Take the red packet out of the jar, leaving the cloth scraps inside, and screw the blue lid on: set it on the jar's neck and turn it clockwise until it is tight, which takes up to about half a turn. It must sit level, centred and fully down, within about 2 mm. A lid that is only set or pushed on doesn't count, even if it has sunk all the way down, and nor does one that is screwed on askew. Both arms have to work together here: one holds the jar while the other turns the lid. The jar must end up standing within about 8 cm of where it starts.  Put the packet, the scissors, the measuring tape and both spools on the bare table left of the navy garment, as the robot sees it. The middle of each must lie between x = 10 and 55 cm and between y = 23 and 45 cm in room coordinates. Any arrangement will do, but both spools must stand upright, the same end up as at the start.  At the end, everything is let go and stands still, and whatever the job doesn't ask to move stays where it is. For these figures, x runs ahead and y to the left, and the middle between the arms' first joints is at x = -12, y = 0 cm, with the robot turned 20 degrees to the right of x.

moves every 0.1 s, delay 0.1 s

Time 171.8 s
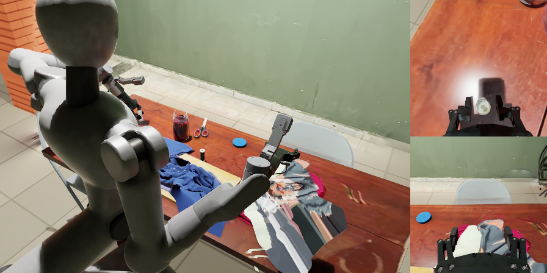C536 R559663461547530583587501451071e465687384 L419715589558581494490500400037e342624535

hold
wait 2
L499496500
L498492500
L500481499500501500500
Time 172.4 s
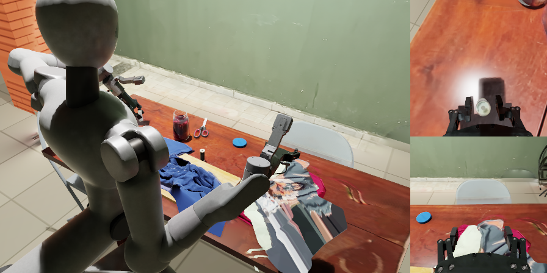C536 R559663461547530583587501451071e465687384 L419714589558581494490500400037e342624535

L503473498500503500500
L511463494501506499500
L516457490501509500500
L526458482501513500500
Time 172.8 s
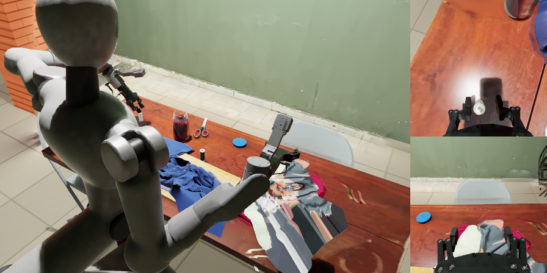C536 R559663461547530583587501451071e465687384 L421702587557582490483500401037e340621534

L534462476502515500500
L541471465502517500500
L543478460501517500500
L543484455501518501500
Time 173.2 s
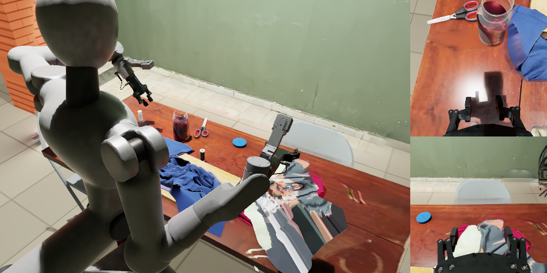C536 R559663461547530583587501451071e465687384 L435689575553583480463501407037e343620536

L543486454501518501500
L544486452501517501500
L543487453501517501500
L542492453501518500500
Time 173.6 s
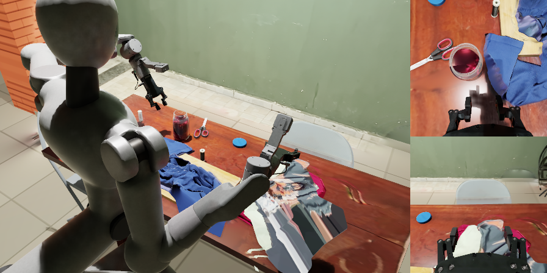C536 R559663461547530583587501451071e465687384 L452683557545584469442501419037e354619541

L542497455501518501500
L541507456501518501500
L541515459501517501500
L540526461501517502500e555500505
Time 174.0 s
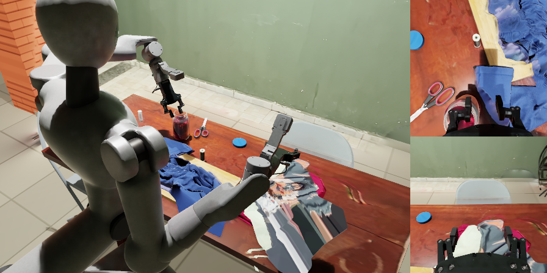C536 R559663461547530583587501451071e465687384 L469683539535585460423502436037e371619545

L540532462501517502500e560501500
L536534466501516502500
L534534468501515502500
L526531475500511502500
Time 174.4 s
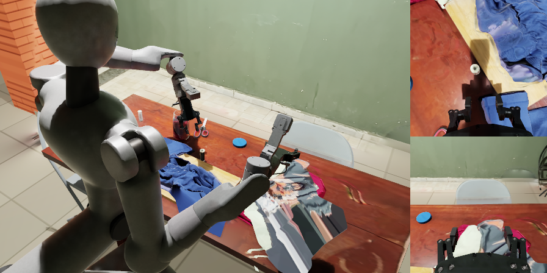C536 R559663461547530583587501451071e465687384 L485695524523586455410501456037e393621545

L520526479500508501500
L510519490500505501500e522500493
L505512494e514495496
L501506501
